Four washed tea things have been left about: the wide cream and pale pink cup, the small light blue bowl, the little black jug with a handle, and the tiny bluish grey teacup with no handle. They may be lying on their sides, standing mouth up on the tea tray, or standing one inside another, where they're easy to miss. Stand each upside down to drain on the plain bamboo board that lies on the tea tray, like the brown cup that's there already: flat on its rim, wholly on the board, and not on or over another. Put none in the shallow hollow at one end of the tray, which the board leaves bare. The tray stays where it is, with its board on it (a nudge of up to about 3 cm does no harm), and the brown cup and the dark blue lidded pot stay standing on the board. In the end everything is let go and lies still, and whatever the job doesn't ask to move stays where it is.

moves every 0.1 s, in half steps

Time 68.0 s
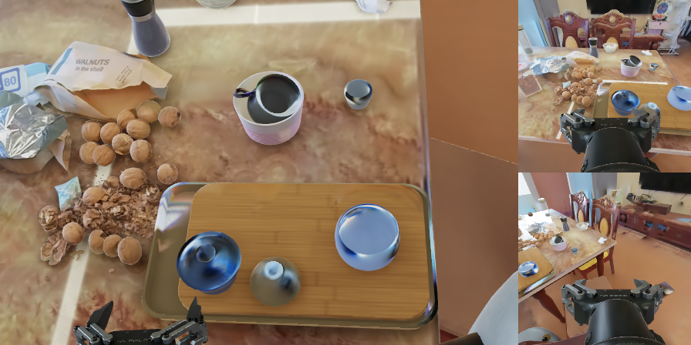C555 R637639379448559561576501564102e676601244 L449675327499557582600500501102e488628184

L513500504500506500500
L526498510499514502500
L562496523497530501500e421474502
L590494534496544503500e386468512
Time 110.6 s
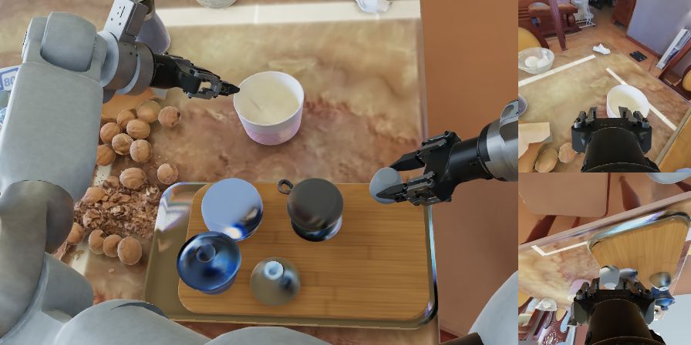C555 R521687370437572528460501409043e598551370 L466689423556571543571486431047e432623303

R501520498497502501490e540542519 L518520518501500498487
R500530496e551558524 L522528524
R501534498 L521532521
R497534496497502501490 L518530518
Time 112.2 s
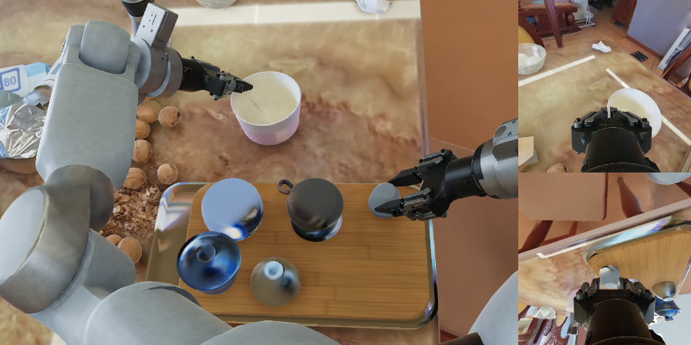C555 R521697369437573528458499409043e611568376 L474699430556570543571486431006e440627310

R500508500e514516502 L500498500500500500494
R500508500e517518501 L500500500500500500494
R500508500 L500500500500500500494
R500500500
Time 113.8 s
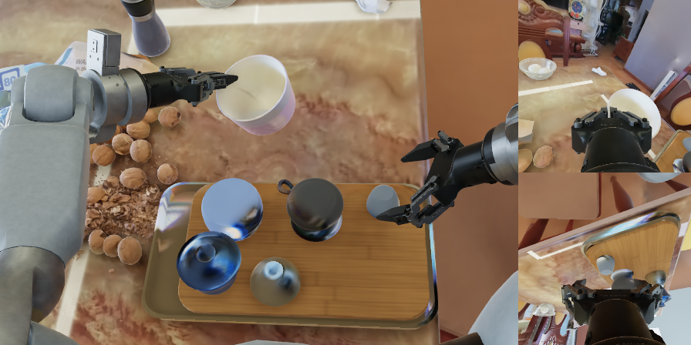C555 R521686367434571523459491409102e621563373 L470679417568544558573469439006e430632286

R451414501464500529500 L480448406521476437494
R428416503452500539500 L479448406521476437494
R416418513448500544500 L479448410521474441494
R416426513446502543500 L480452411519476442494
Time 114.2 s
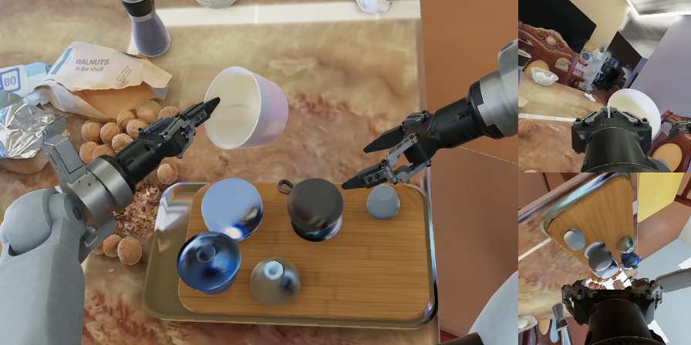C555 R508671364418558501467454417102e634564370 L466671401567508574566448446006e429639261

R416428513446502543500 L479448410519476441494
R416430509446500543500 L475446408523474438494e559544395
R420434510450500540500 L477450405521474437495e575550398
R421438507451500538500 L474448406522474435495
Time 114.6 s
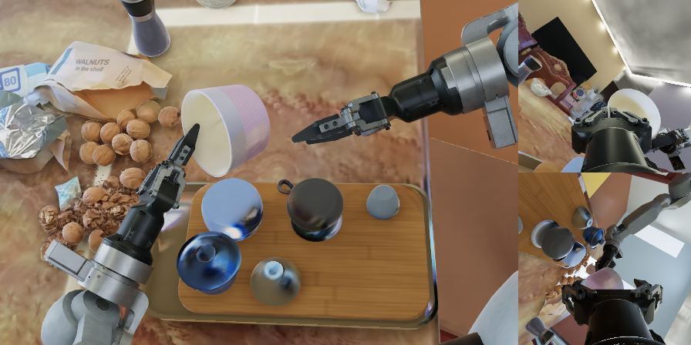C555 R491655365405526483487418444102e633578372 L460662382547471583548429448006e440647239

R425440504451500537500 L472446411521474441495
R428444501454500536500 L478452416520476445495
R446460501467498527500e440536514 L485460439514484460495
R462478500479498516500e443508513 L492470461511490477495
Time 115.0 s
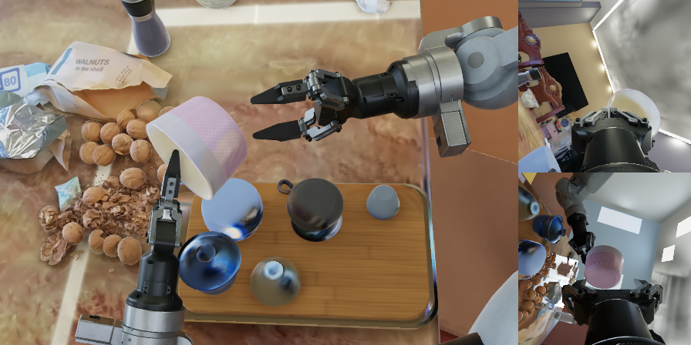C555 R478643365402496479510404473102e624591375 L456654366518449584528421446006e455653224

R482496500491500505500 L491478482507494490495
R496502498 L497488492
R501504498 L496490498
L498492499
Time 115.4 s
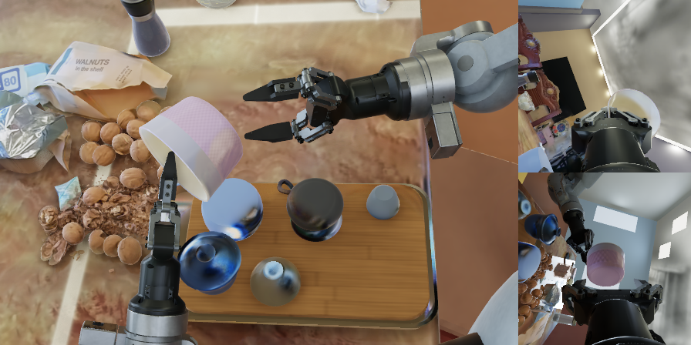C555 R476642365402493479512404477102e620591376 L455652364514446583526421444006e457653223

L498494499
L498494499
L498494499
L498496499
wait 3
R494502499500498500500
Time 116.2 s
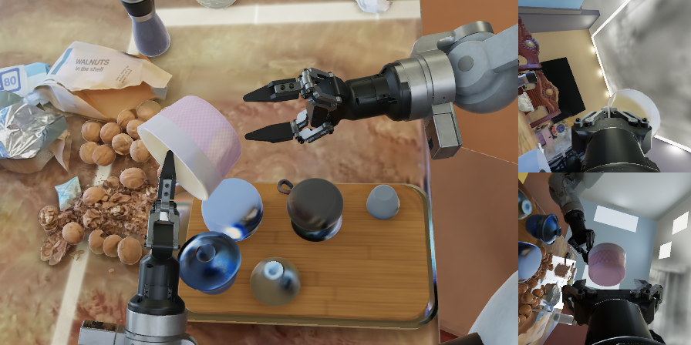C555 R476642365402493480512404477102e620591376 L454651364514446583526421444006e457653223

R487502498500496500500
R476502495500494500500e455482507
R466504493500492500500e443478508
R463506489503492499500
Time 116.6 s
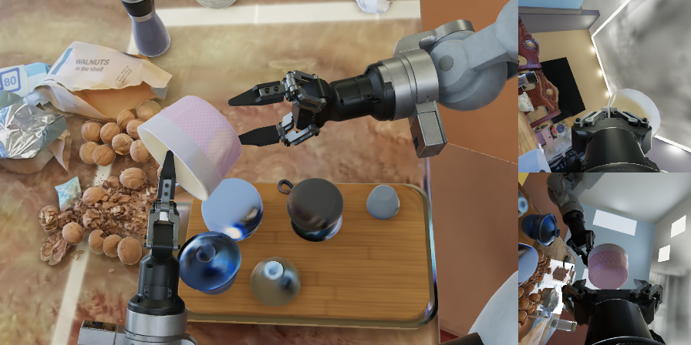C555 R471643364403493476513403477102e613589377 L454651364514445583526421444006e457653223

R464504492
R469500492
R473496492e468490502
R482496496e472486502
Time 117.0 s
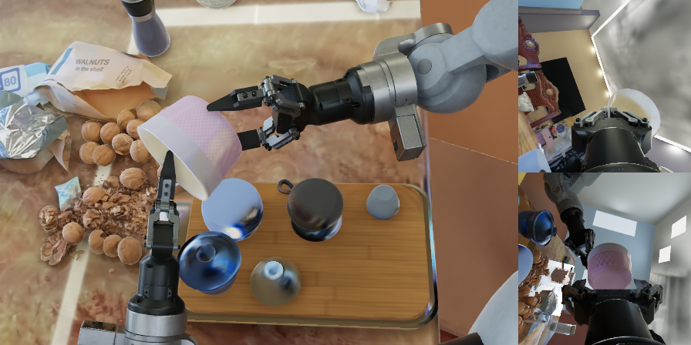C555 R465643363404493475513403477102e606588378 L454651364514446583526421444006e457653223

R489500495
R494502499
hold
hold
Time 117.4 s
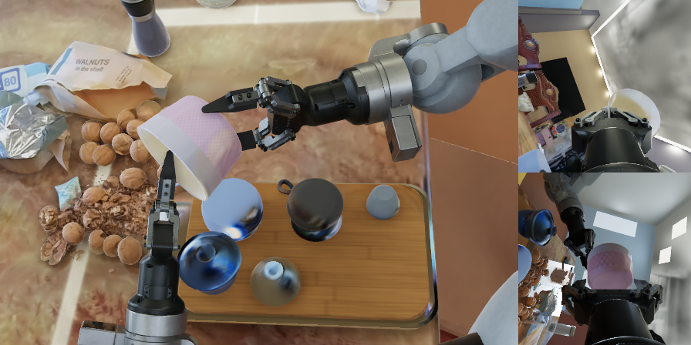C555 R464643363404493474513404477102e605587378 L454651364514445583526421444006e457653223

hold
hold
R501500498500498500460
R501500498500498500460
R501500498501500498460
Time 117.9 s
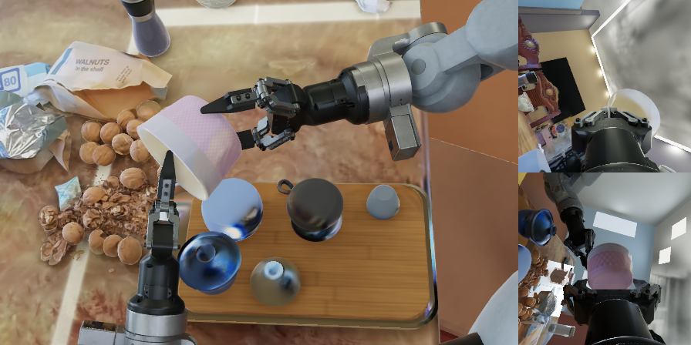C555 R464643363404493474513404477099e604587378 L454651364513445583526421444006e457653223

R501500498501500498460
R501500498500500500460
hold
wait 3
L500500500500500500529
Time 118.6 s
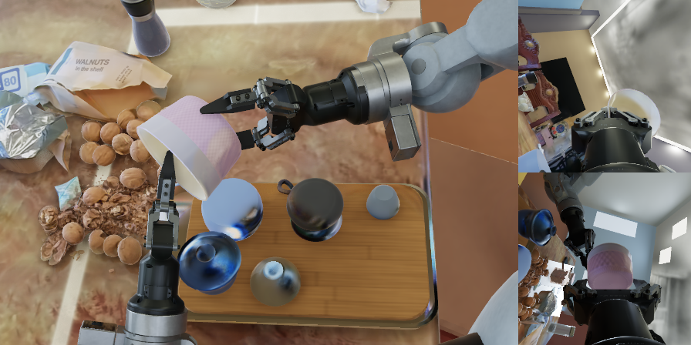C555 R464643363404493474513404477099e604587378 L454651364514445583526422444007e457653223

L501502498500500500529
L498510486500500500524
R498494504 L497518474500500500508
R502496501503498499490 L492536456
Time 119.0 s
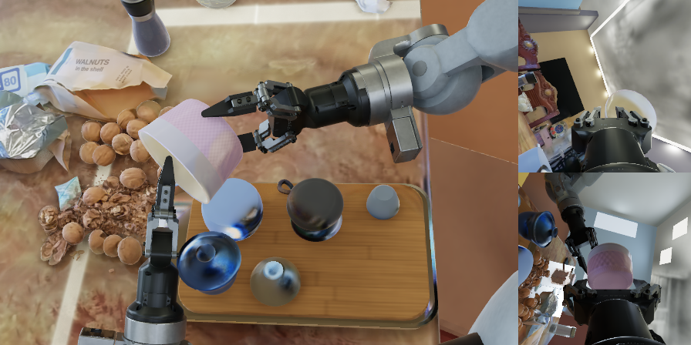C555 R464644362404494474512404477099e605587378 L454652360514444582526422443033e457652221

R506498501506498496490 L490542447
R528512493523494489490 L490540455
R546524482535488483490 L493532468
R567530476547484476490 L497518483
